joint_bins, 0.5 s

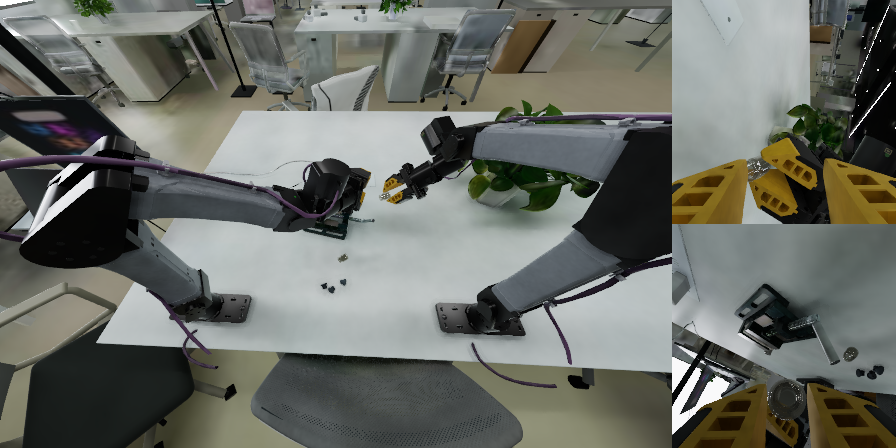R joints 19 98 71 -46 -41 83, 305 -131 138, 0 69 -72, -84 -39 -38, 21. L joints -59 99 57 22 -19 -101, 301 -52 178, 73 -59 -34, 31 -16 94, 44. Camera -79 2 554, 55 4 -83, 4 -100 -2

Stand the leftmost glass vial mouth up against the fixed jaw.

119 147 132 145 84 160 45 128 131 130 129 128 128 119
